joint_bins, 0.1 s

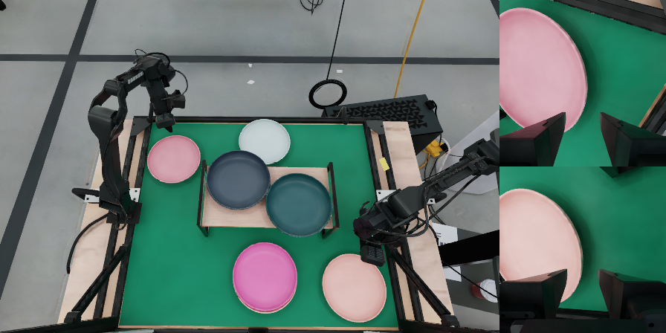R joints 29 54 29 -47 -17 -133, -130 -327 68, -39 11 -92, 88 -25 -40, 35. L joints 74 123 97 -83 13 58, 306 332 73, -38 -13 -92, 87 28 -40, 35. Camera -276 28 1013, 41 0 -91, 1 -100 0

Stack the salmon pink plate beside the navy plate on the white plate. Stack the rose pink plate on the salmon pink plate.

127 127 128 128 127 129 114 129 128 128 128 126 133 115
